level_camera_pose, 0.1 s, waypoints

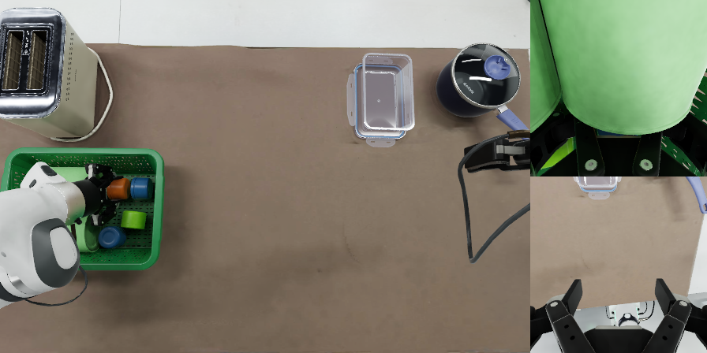R 347 463 91, 10 99 2, 99 -10 -5, 87. L -335 831 104, 21 94 28, -3 -28 96, 52. Camera 862, 2 99 16, 100 -2 0
R587616273510599502599490495087 L416708276521594528497472596052

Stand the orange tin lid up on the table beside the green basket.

L417694272521594528496472596012
